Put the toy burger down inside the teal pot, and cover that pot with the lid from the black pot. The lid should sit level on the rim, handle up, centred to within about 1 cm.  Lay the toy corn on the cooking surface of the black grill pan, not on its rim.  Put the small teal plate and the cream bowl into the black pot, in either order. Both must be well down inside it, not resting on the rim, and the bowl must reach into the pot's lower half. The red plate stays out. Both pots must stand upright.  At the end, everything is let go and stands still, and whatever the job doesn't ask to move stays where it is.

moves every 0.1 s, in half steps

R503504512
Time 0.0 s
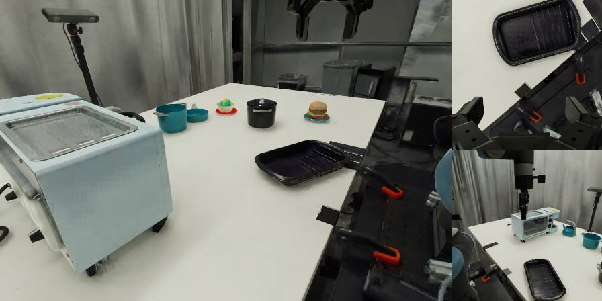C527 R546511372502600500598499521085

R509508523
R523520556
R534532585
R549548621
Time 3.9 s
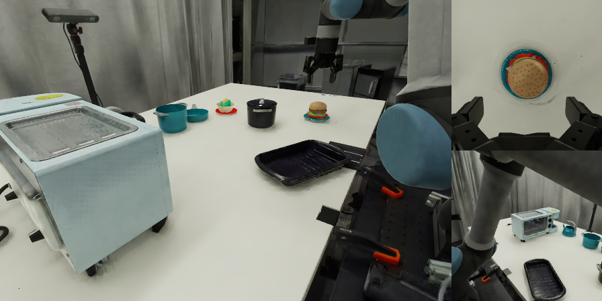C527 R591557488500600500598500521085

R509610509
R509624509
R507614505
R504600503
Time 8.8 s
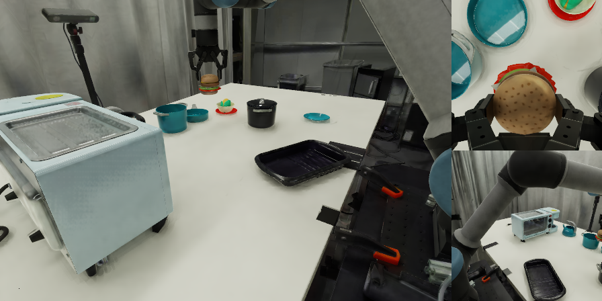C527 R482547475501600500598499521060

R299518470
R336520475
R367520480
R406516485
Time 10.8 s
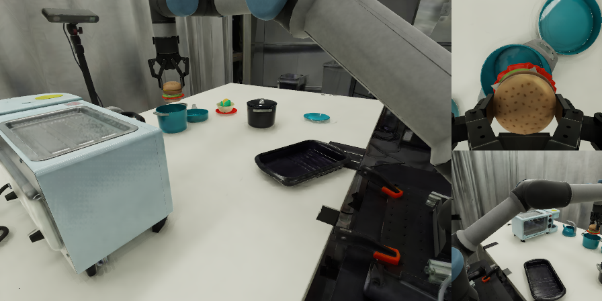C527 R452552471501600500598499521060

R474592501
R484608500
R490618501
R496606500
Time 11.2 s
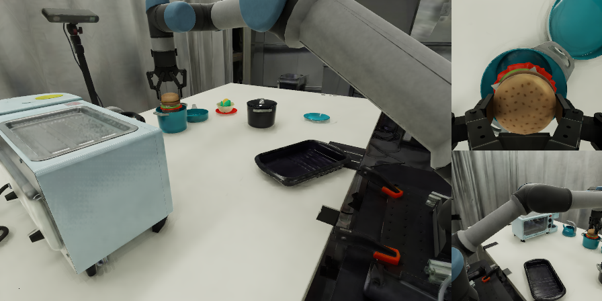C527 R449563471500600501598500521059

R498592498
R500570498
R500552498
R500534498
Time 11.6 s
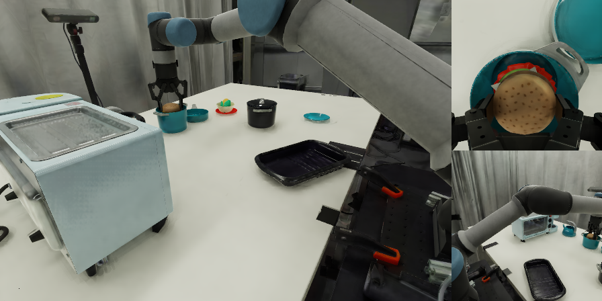C527 R449571471500600501598500521059

R500522498
R500516498
R500512498
R500508498
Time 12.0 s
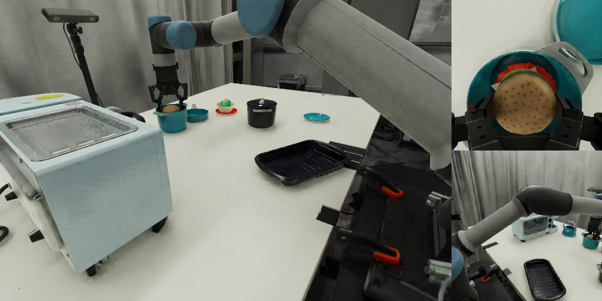C527 R449573471500600500598499521059

R500506498
hold
hold
hold
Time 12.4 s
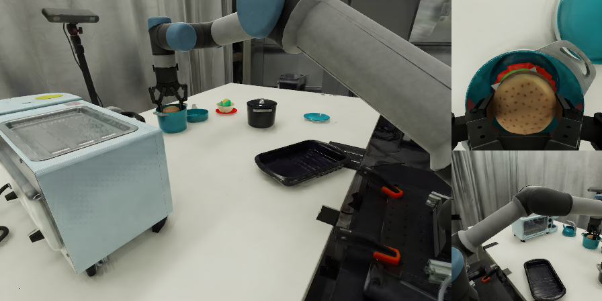C527 R449574471501600500598499521059

hold
hold
R500498502500500500514
R500496502500500500511
R500498502500500500511
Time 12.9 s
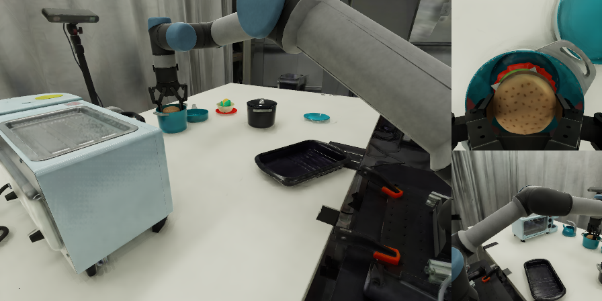C527 R449574471501600500598499521061

R500496502500500500511
R500498502500500502508
hold
hold
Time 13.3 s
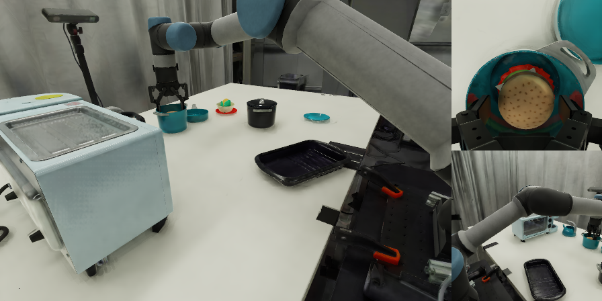C527 R449574471500600500598500521070

hold
hold
R500494500
R500494500
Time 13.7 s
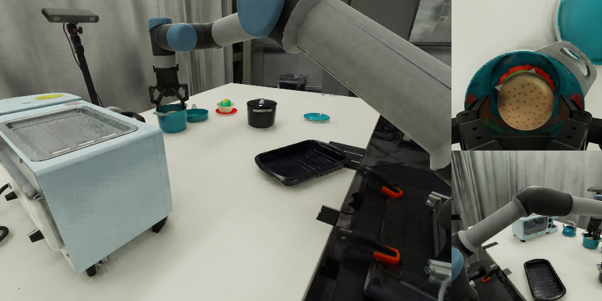C527 R449574471500600500598500521070

R500494500
hold
hold
hold
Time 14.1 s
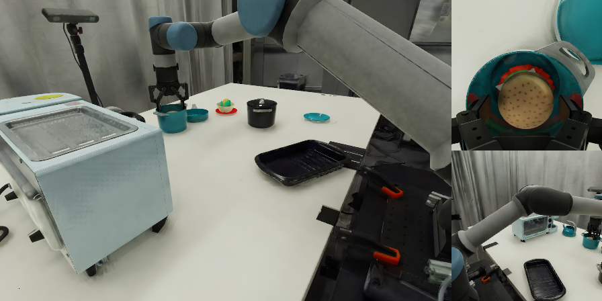C527 R449574471500600500598500521070

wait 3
R500488500
R500474500
R502438500
R502404502
R527388503500504500500
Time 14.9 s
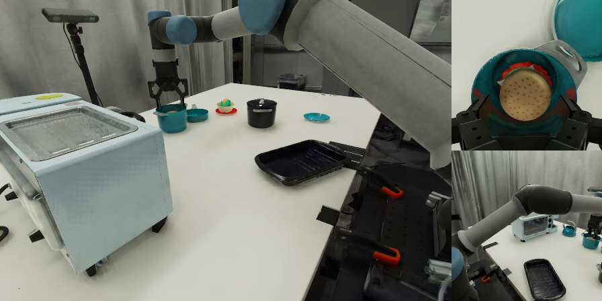C527 R449568471500600500598500521070

R549384504500508500500
R596398509500514500490
R636416510500520500490
R671434512500526500482
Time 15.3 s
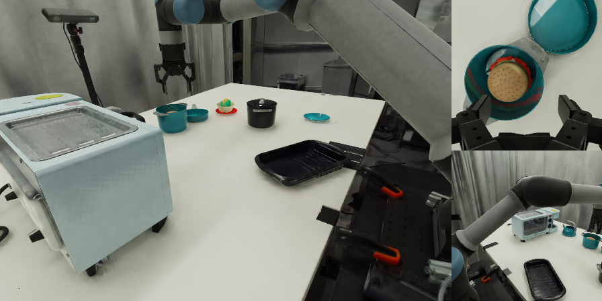C527 R459556472500600500599500517066

R695444513500528500482
R709450511500532500484
R715454513500532500485
R719458512500532500484
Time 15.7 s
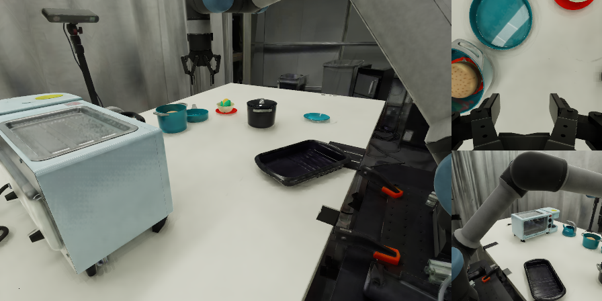C527 R483549474500600500600500504050

R719460512500534500485
R719470512500530500485
R719478512500528500487
R703492510500520500494
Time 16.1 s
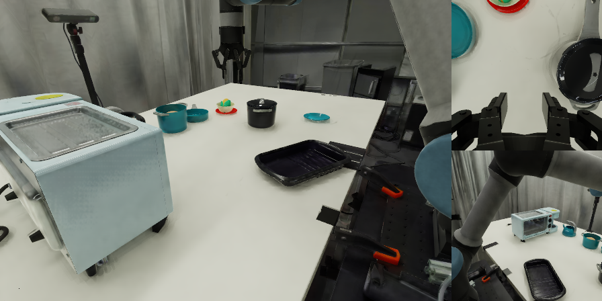C527 R509545476500600500600500491035

R686502510500514500495
R652510508500508500500
R622514506
R585514504
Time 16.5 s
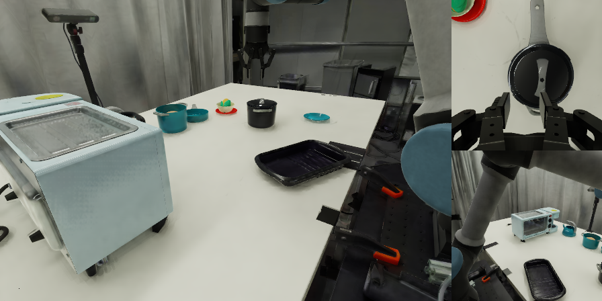C527 R529545477500600500599500487032

R557512503
R534508502
R518506502
R510504501
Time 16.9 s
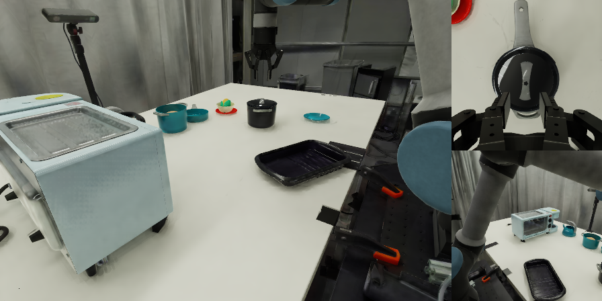C527 R534546477500600499599500487032

R504502502
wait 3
R500516500
R500530498500502500500
R500564496500506500500
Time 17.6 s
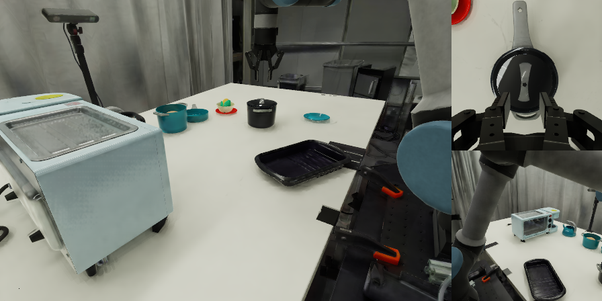C527 R534547477500600500599500487032

R500596496500510500500
R500606496500510500500
R500606496500508500500
R500584496
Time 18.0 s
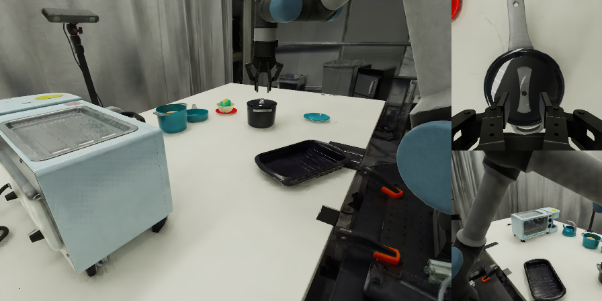C527 R534558477500600501599500483032

R500564496
R498542496
R498528498
R498518498
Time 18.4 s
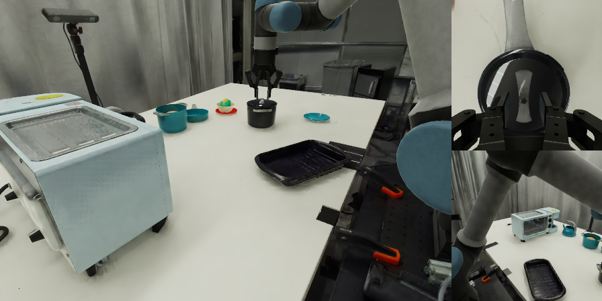C527 R535563477500600501598500482032

R498514498
R498510498
R498510498
R498508498
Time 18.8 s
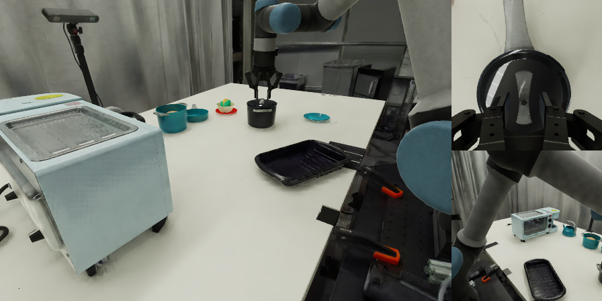C527 R534564477500600500598500482032

R500506498
hold
hold
hold
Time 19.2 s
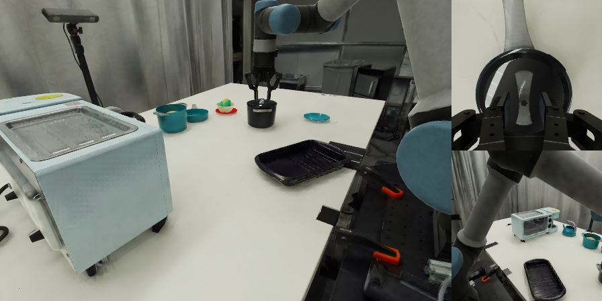C527 R534565476500600500598500482032

hold
hold
R500498500500500500468
R500498500500500500468
R500498500500500500468
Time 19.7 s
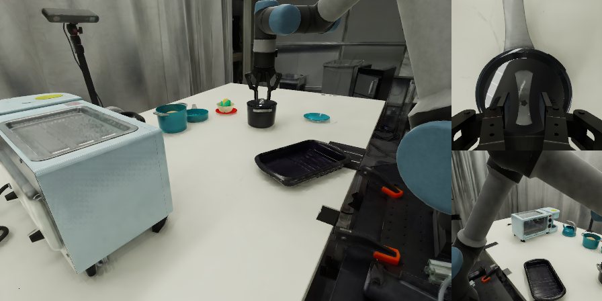C527 R534565476500600500598500482026

hold
R500498500500500500481
R500498500500500500488
R500498500500500500488
R500498500500500500488
R498484500
R498468500
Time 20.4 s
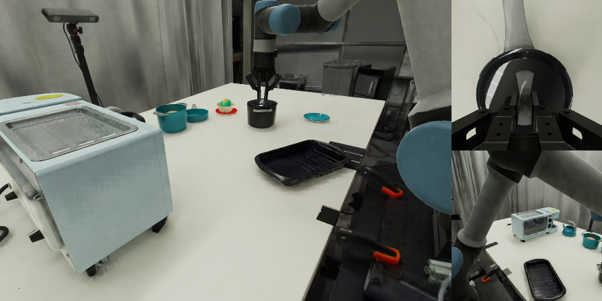C527 R534564476500600500598500482012

R480444498
R461424497
R414426492
R372436487
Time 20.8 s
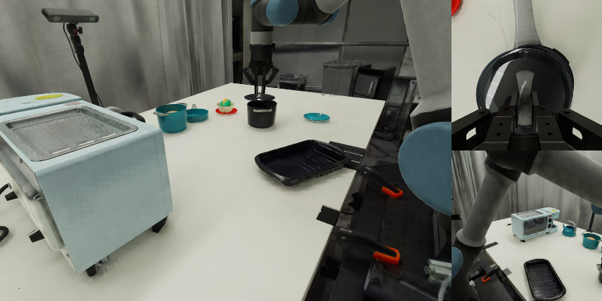C527 R530558475500600499598500482012

R331450482
R300462478
R284474475
R273480473
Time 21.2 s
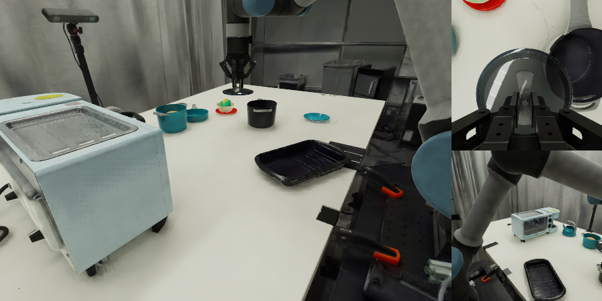C527 R508552473500600500598500482012

R269488473
R267496471
R281506474
R297514474
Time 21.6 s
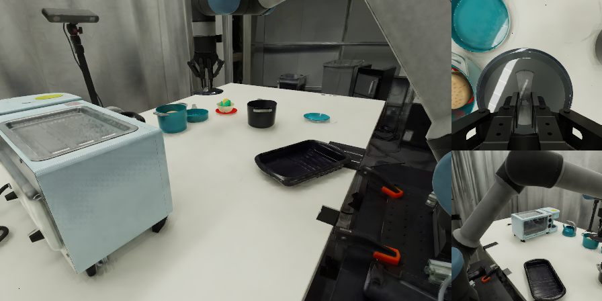C527 R481551470500600500598500482012

R334520479
R365522482
R404520487
R435516492
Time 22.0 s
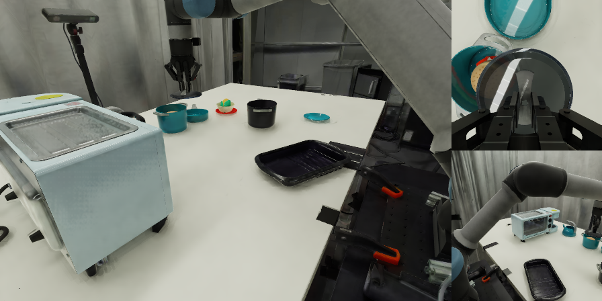C527 R464553468500600500598500482012

R459512497
R478508499
R488506501
R494504501
